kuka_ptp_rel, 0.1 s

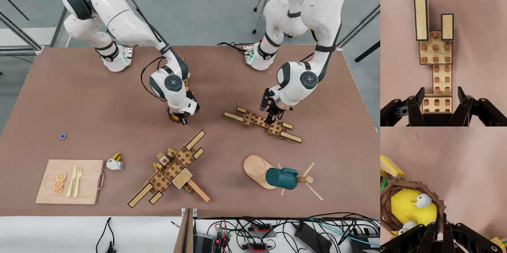R joints 51 35 -6 -96 5 133 -73, 480 -38 101, 1 1 -100, 90 44 2, 10. L joints -52 8 42 -144 -10 150 111, 461 468 92, 0 0 -100, -93 38 0, 73. Camera 827 28 939, -34 -2 -94, 0 100 -2

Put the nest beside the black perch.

R: PTP_REL {A1 -0.05, A2 0.01, A3 0.05, A4 0.06, A5 -0.05, A6 -0.05, A7 0.04}
R: GRIP(0.0)
L: GRIP(73.5)
